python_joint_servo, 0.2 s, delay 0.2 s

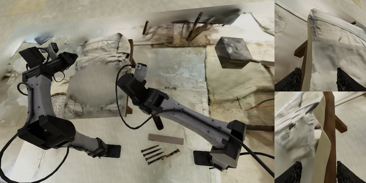R joints 60 113 108 -24 35 54, 360 129 300, 85 33 -40, 7 -84 -54, 44. L joints 30 101 102 -36 37 -13, 470 463 324, 86 -21 -47, 8 -85 52, 45. Camera 47 15 765, 43 14 -89, 6 -99 -13
right.servo_j([1.052, 1.974, 1.881, -0.410, 0.610, 0.942])
right.gripper.move(0.044)
left.servo_j([0.521, 1.757, 1.774, -0.632, 0.650, -0.220])
left.gripper.move(0.045)

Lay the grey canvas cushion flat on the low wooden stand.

right.servo_j([1.043, 1.925, 1.870, -0.436, 0.580, 0.922])
right.gripper.move(0.045)
left.servo_j([0.566, 1.808, 1.906, -0.829, 0.705, -0.162])
